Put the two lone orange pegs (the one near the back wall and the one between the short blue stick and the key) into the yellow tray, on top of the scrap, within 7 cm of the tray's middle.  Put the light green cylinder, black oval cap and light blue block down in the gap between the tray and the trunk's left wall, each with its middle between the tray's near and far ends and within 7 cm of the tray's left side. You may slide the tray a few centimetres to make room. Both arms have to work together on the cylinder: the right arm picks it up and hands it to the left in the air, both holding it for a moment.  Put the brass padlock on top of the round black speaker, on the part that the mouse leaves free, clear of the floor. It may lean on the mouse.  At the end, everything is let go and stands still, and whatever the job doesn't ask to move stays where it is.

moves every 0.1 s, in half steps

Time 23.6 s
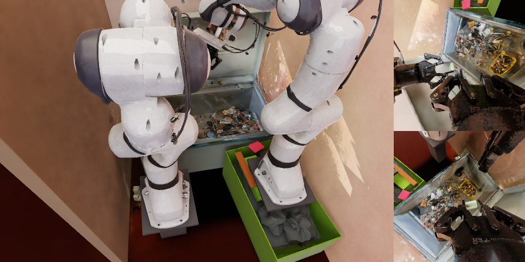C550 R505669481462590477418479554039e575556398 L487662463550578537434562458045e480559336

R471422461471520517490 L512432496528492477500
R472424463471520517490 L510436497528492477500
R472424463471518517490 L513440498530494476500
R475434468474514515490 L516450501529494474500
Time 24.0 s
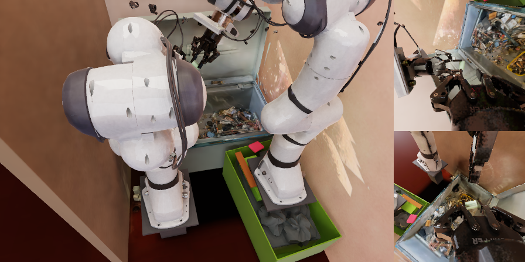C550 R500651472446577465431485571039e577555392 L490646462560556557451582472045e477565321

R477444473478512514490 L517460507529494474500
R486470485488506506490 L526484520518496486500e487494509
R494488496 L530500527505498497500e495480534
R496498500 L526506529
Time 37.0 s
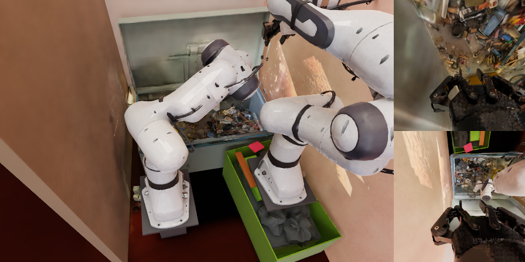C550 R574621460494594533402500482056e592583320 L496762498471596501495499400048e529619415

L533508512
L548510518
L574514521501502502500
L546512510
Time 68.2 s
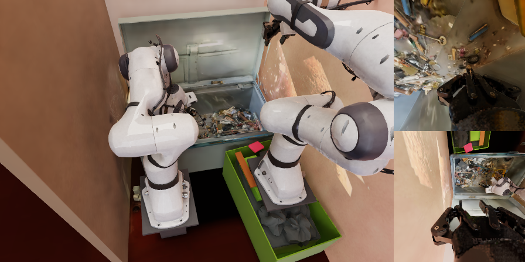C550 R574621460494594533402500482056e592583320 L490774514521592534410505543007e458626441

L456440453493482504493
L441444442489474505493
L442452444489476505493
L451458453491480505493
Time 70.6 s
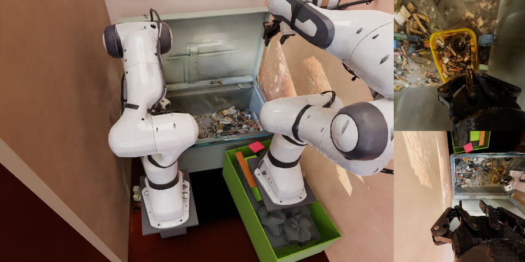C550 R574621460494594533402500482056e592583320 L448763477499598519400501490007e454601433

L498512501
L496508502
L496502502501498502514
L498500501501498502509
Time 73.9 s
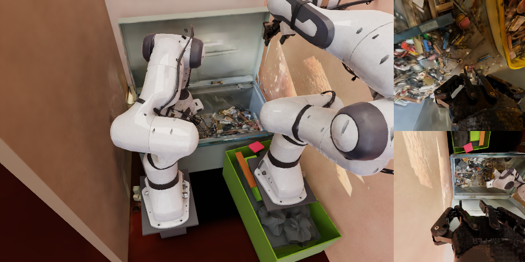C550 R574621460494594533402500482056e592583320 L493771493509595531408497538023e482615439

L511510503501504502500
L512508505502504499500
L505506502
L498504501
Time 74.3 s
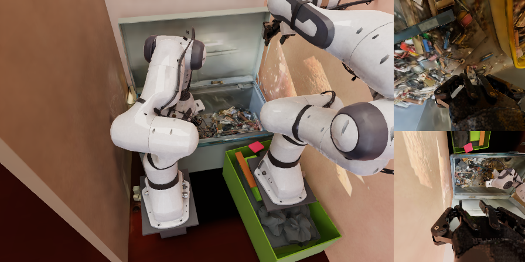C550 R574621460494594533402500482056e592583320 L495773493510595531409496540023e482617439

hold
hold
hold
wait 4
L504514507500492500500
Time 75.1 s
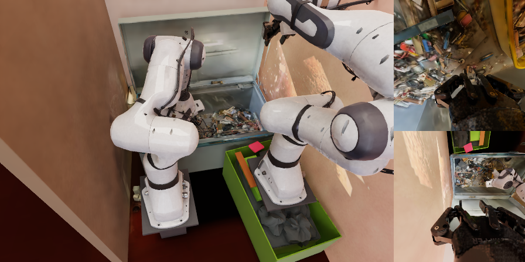C550 R574621460494594533402500482056e592583320 L494773494510594531408497539023e482618440

L506526512498486501500
L507524510499490503500
L506518508
L496514506
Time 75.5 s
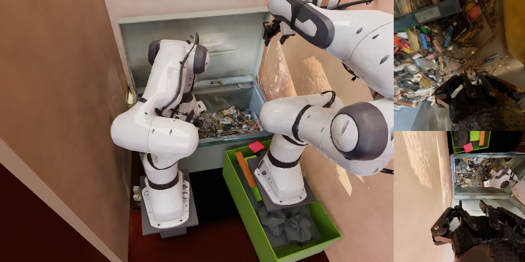C550 R574621460494594533402500482056e592583320 L496778495508595531406496535023e485622440

L495520507
L498514505
L503510505
L503510505
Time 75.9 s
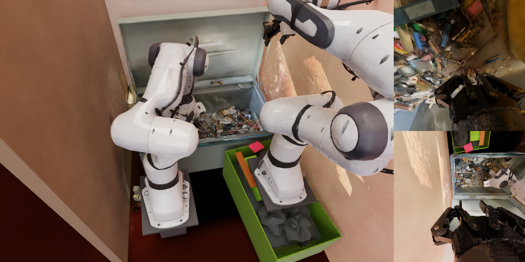C550 R574621460494594533402500482056e592583320 L496780496508595531406496534023e485624440

L502514504
L499512503
L499508503
L500504504500500500477
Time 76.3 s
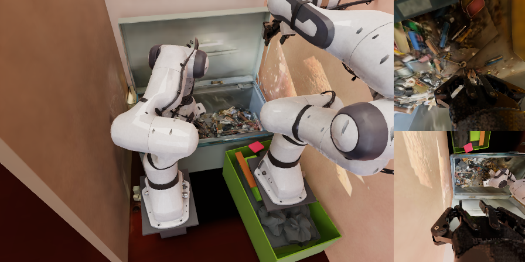C550 R574621460494594533402500482056e592583320 L496782497508595532406496535022e485627441

L501504502500500500477
L500502500500500500480
L497502499500500500490
L497502499498500501493
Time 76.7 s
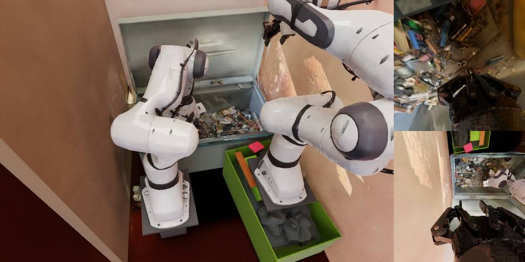C550 R574621460494594533402500482056e592583320 L496782497508594532406496535007e485627441

L499502498498500501493
L499502498498498501493
hold
hold
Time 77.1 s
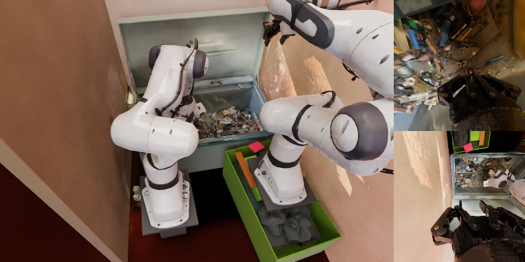C550 R574621460494594533402500482056e592583320 L496782497508595532406496534007e485626441

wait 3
L497478495
L496456493
L479432481498494501493
L462430470496490500493
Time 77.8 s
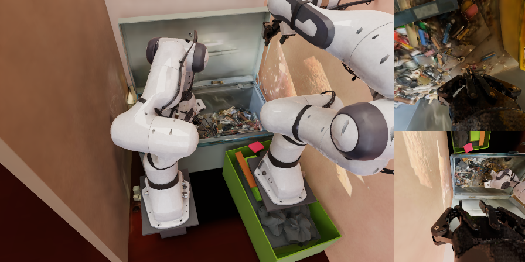C550 R574621460494594533402500482056e592583320 L495775496507595531406496533007e484619440

L436434454493482499493
L424436447493476499493
L429448449493478499493
L442462458494482501493
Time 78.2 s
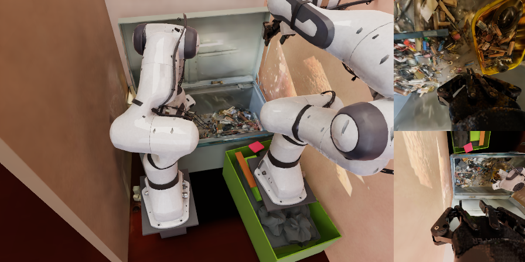C550 R574621460494594533402500482056e592583320 L479762486503596527401498517007e476604436

L451470465494482501493
L467480474496488500493
L463482472496490500493
L451486466495486498493
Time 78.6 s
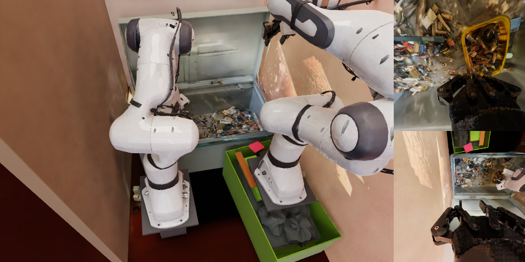C550 R574621460494594533402500482056e592583320 L472759481501597525400499509007e472599434

L439480459495482498493
L459482472496490500493
L466488473496490500493
L459492467496486500493
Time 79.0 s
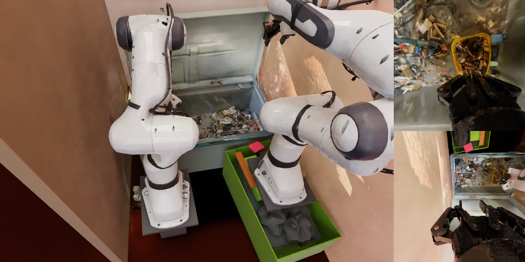C550 R574621460494594533402500482056e592583320 L462756475499598522400500499007e466595431

L438488458494482501493
L461490473497490499493
L478508484497496499493
L483524484
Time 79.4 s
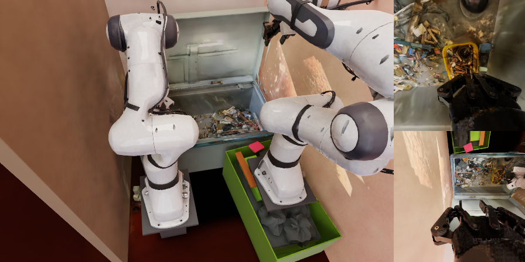C550 R574621460494594533402500482056e592583320 L453755469498598519400500491007e460593430

L473528482
L482524491
L496522497
L504520503
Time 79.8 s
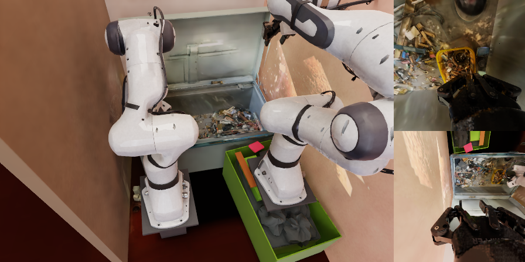C550 R574621460494594533402500482056e592583320 L450761467498598519400500490007e457599432

L501516502
L496512502
L497512499
L497514499
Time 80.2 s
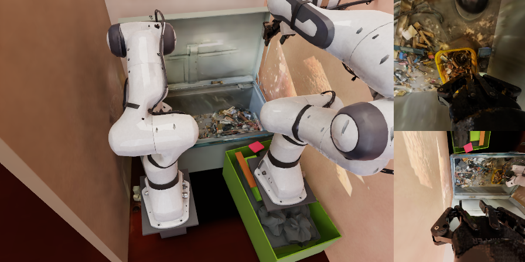C550 R574621460494594533402500482056e592583320 L450764467498598519400500490007e457602434

L497510499
L498508501
L498504501500498500514
L499502498500498500509
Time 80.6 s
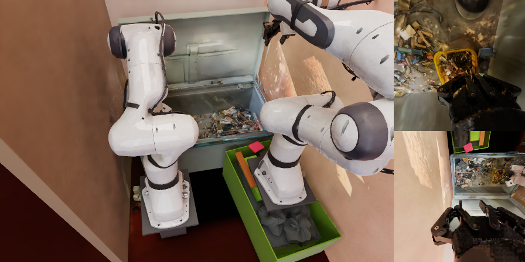C550 R574621460494594533402500482056e592583320 L450766467498598519401500490011e457603435

L500500500500498500509
hold
hold
hold
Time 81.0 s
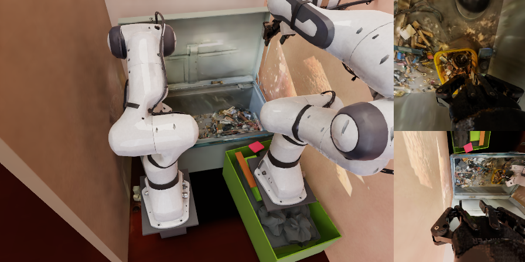C550 R574621460494594533402500482056e592583320 L450766467498598519401500490015e457603435

hold
hold
hold
L510476502498502501505
L519454506498502501505
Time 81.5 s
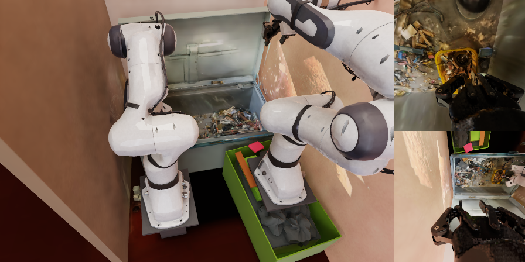C550 R574621460494594533402500482056e592583320 L451763468498598519400500490019e458602434

L545458513496504497500
L562484516495506496500
L568502519497508495500
L536500513
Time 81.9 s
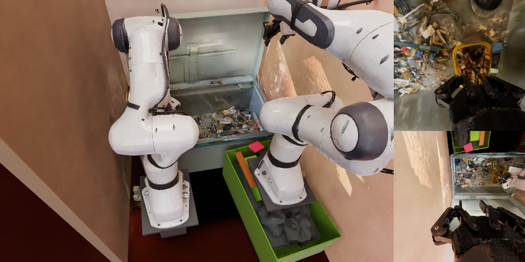C550 R574621460494594533402500482056e592583320 L462759471501599517400502495021e462596432

L536498513496504497500
L549496518495506496500
L570494527495508496500
L541496515
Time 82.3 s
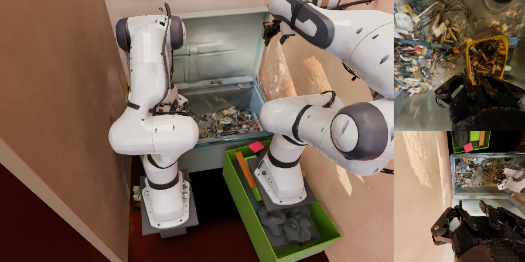C550 R574621460494594533402500482056e592583320 L474759475505599514400505499021e466596432

L538500512496504497508
L549502518497508495508
L567502526497510495506
L542504517
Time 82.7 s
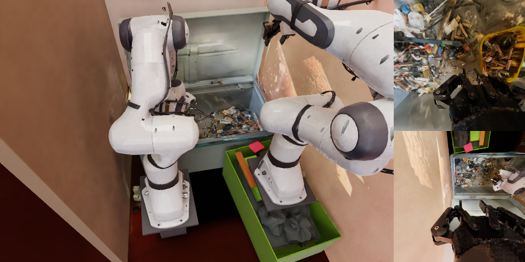C550 R574621460494594533402500482056e592583320 L485759478508599512400508504029e468596432

L540504513496504497500
L549504518495506496500
L567506526495508496500
L540506518
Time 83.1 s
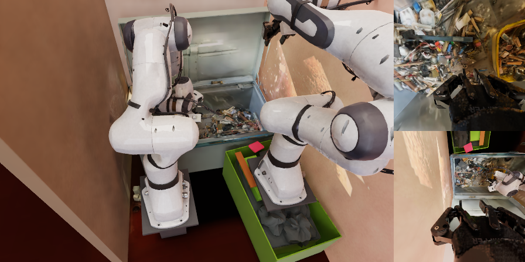C550 R574621460494594533402500482056e592583320 L495759481511599509401510508029e470598433

L539506516498504496500
L550506519497506495500
L567508526495508496500
L542506517497506499500
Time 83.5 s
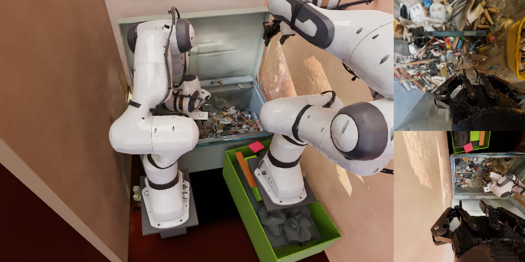C550 R574621460494594533402500482056e592583320 L507761485514599506402513512029e473601435

L539504516499504498506
L548504518497506495506
L567508526495508494505
L541506519496506497500
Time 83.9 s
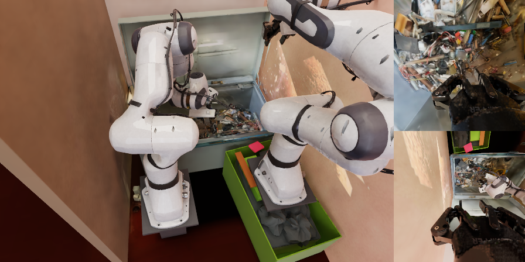C550 R574621460494594533402500482056e592583320 L518761489517598503403517516035e475604436

L538508517497506499500
L548508514498506496500
L558510522497506495500
L542510517496506497500
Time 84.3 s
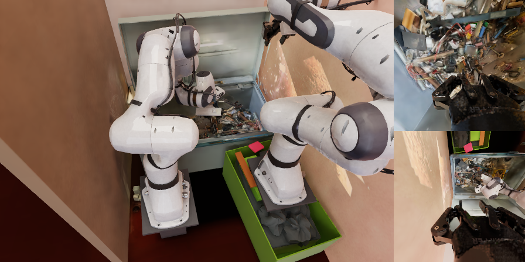C550 R574621460494594533402500482056e592583320 L527762492520598501404519520035e477608437

L524514512
L521516510499504498500
L522520507
L514516506499502498500
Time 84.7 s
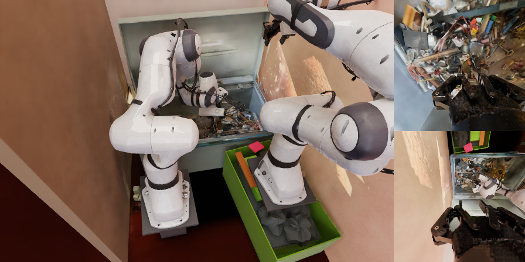C550 R574621460494594533402500482056e592583320 L532766493521598499405521522035e479612439

L511510508
L510508506499502498500
L509510504499504498500
L509512504
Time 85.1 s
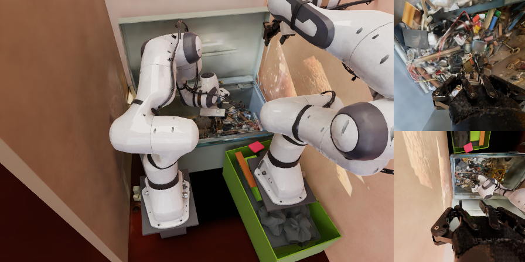C550 R574621460494594533402500482056e592583320 L535768494522598498405522524035e479615439

L510510506
L506504504
hold
L496500502
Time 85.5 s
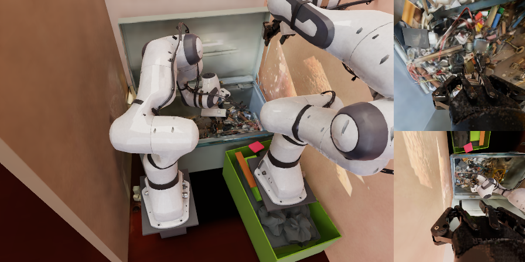C550 R574621460494594533402500482056e592583320 L536769494522597498405522524035e480617440

L496500502
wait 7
L498506501499492503500
L499512503500482504500
L504512503502484504500
L507512501502484504500
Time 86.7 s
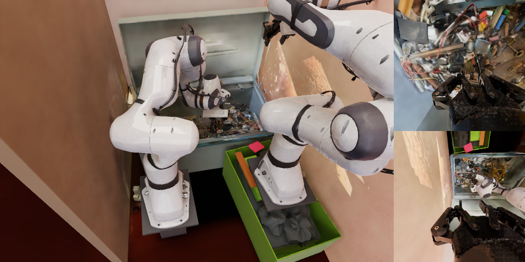C550 R574621460494594533402500482056e592583320 L536770495520598500403520514035e484617439

L501514502502478504500
L499512503502484504500
L503514501502486504500
L502514504500480504500
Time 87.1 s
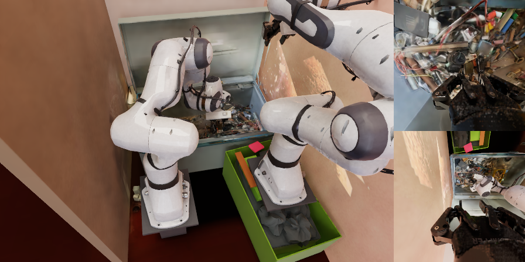C550 R574621460494594533402500482056e592583320 L536773495517599503401517501035e489618438

L502512504502484504500
L504514500501494502500
L500514500
L495516503
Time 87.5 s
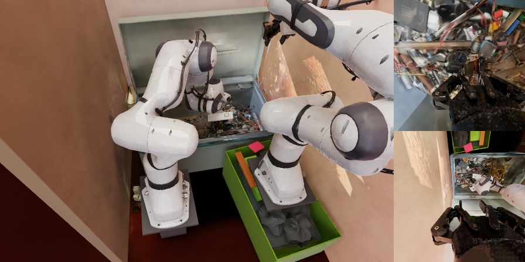C550 R574621460494594533402500482056e592583320 L536775495515599504401515496035e492619438

L501516502
L503512501
L503512501
L501510502
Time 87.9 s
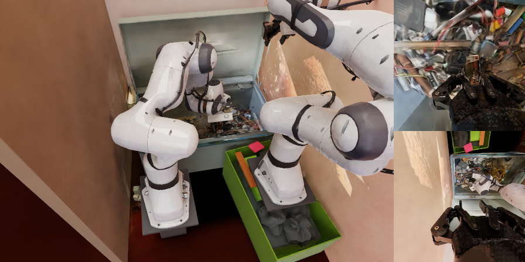C550 R574621460494594533402500482056e592583320 L536777495515599504401515496035e492622438

L501510502
L500500500
L500500500
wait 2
L498500501500496500500
L496498500500490500500
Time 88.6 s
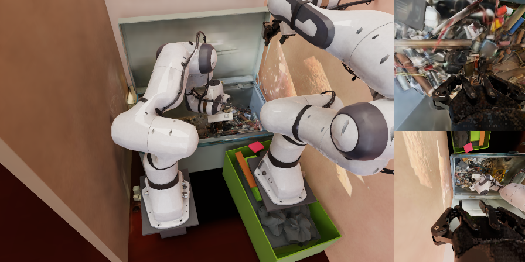C550 R574621460494594533402500482056e592583320 L536777495515599504401515494035e492622438

L497500499500492500500
hold
L502504499
L500506500
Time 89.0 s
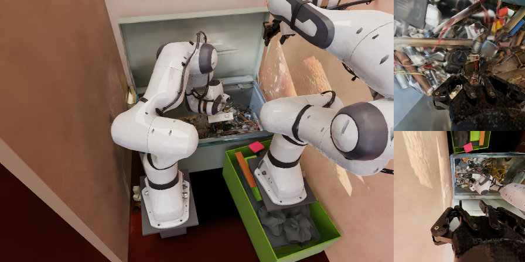C550 R574621460494594533402500482056e592583320 L536777495515599505401515492035e493622438

L500508500
L500510500
L500512500
L500514500
L500500500
hold
hold
hold
L499502498
L500504500
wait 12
L500504500498500505500
L500506500497502511500
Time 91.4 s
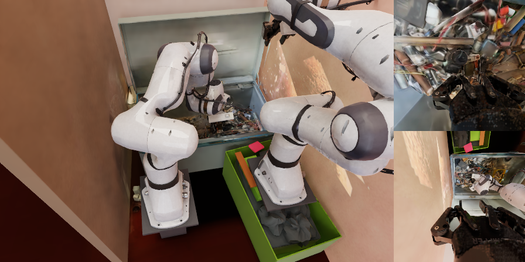C550 R574621460494594533402500482056e592583320 L536777496514599504401515492035e493622438

L500508500494502514500
L500508500496500513500
L502506499497498508500
L502506499
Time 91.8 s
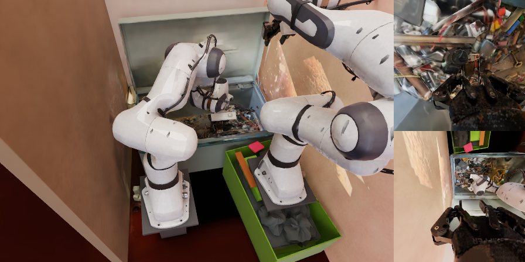C550 R574621460494594533402500482056e592583320 L536778496505600501400505492035e500622436

L503504496499500498485
L503504496499500498485
L501504497499500498487
L501504497500500500489
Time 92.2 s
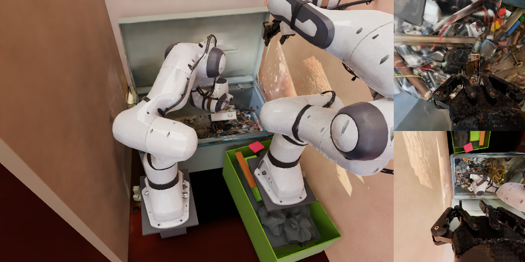C550 R574621460494594533402500482056e592583320 L536778496505600501400505492031e500622436

L501504497500500500489
L501504497500500500489
L501504497
L501504497
L501504497
L501504497
L501504497
L501504497
L501504497
L501504497
L501504497
L501504497
L501504497
L501504497
L501504497
L501504497
L501502497
L501498497
L501492497
L501486497
L502476499
L502470499
L502464499
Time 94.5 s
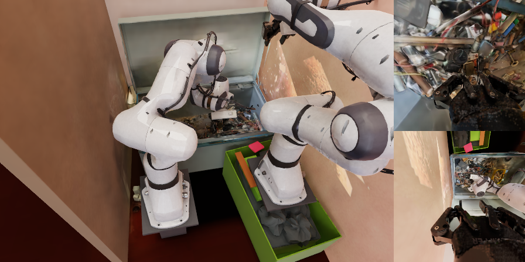C550 R574621460494594533402500482056e592583320 L536774496505600501400505492031e500618435

L502458499
L501456497
L501456497
L501474497
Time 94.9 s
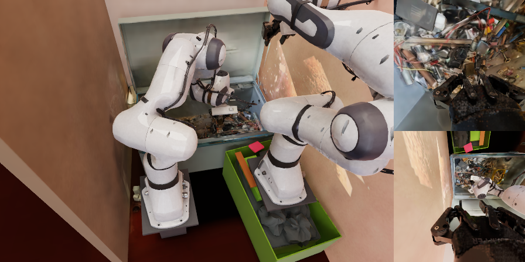C550 R574621460494594533402500482056e592583320 L536766496505600501400505492031e499612434

L501490497
hold
hold
hold
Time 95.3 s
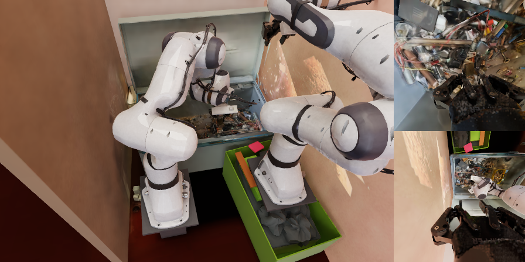C550 R574621460494594533402500482056e592583320 L536765495505600501400505492031e499611433

hold
hold
L481492485498494501490
L462488470496488502490
L445482458495482503490
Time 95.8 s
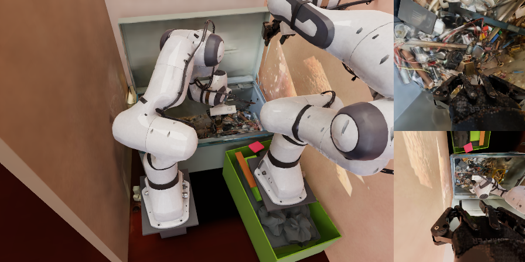C550 R574621460494594533402500482056e592583320 L533764493505600500401505487031e497608433

L444480457495480503490
L446480456496482505490
L446480456497482504490
L447482457497482504490
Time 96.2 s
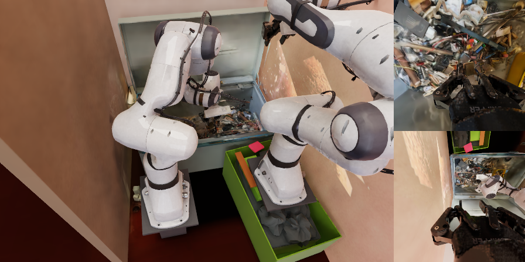C550 R574621460494594533402500482056e592583320 L520760482502600496404501471031e494600430

L446482456496482505490
L467488474496488502490
L467488474496488502490
L456490466496484502490
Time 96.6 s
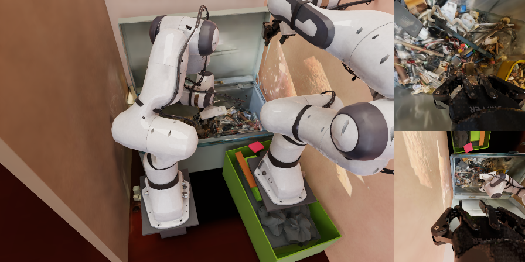C550 R574621460494594533402500482056e592583320 L511758476501600493408498461031e491595428

L440486452496480505490
L463488472499488503490
L468492473497486504490
L459496467496478505490
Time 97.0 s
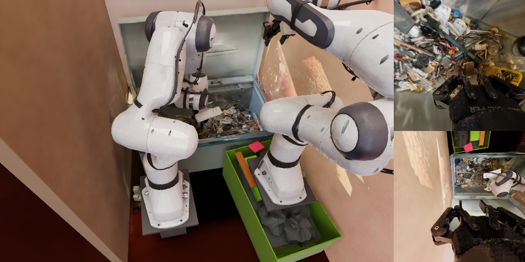C550 R574621460494594533402500482056e592583320 L502756469500600491414495450031e489591426

L450492463494482505490
L451492465496480505490
L450496463494472505490
L456500466496478505490
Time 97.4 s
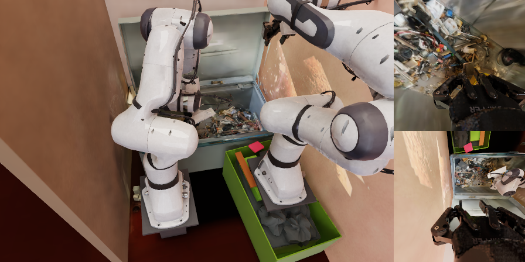C550 R574621460494594533402500482056e592583320 L492755461498599486424489436031e486588425

L458498470496480505490
L453502465494474505490
L456502466494478505490
L455500469496478505490
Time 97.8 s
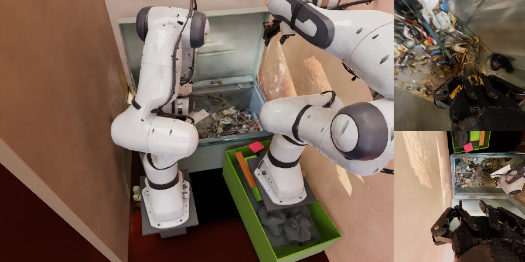C550 R574621460494594533402500482056e592583320 L483756454497598482435485426031e484587425

L453500465495474507490
L456502466496480505490
L455502469496480505490
L451502465494474505490
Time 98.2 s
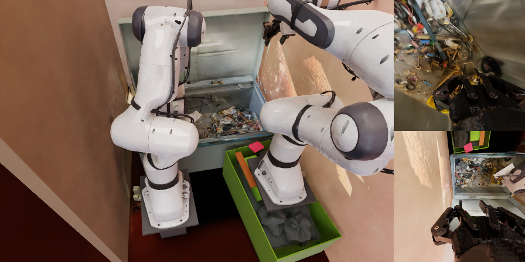C550 R574621460494594533402500482056e592583320 L473756447497597477451479415031e480587425

L456502466494478505490
L458502470496478505490
L453502465495474507490
L456502466496480505490
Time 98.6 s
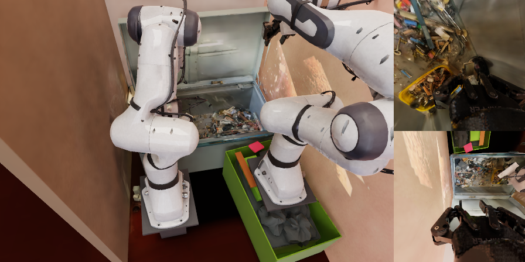C550 R574621460494594533402500482056e592583320 L464756440497596473466474409031e477587426

L460512469496478505490
L457520464494472505490
L464518469494480505490
L472526476499494503490
